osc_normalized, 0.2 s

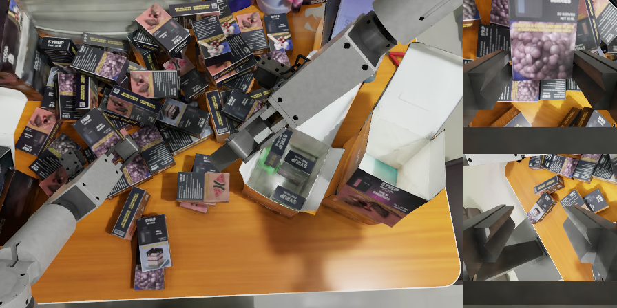R 489 -96 289, -25 59 -77, 67 -47 -57, 48. L 535 103 110, 60 -4 -80, 46 -80 39, 54. Camera 353 -82 728, 28 -3 -96, -2 -100 2

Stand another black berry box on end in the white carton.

[0.000, 0.000, 0.003, 0.000, 0.000, 0.000, -0.33, -0.009, 0.000, 0.008, 0.010, -0.023, -0.034, -0.26]
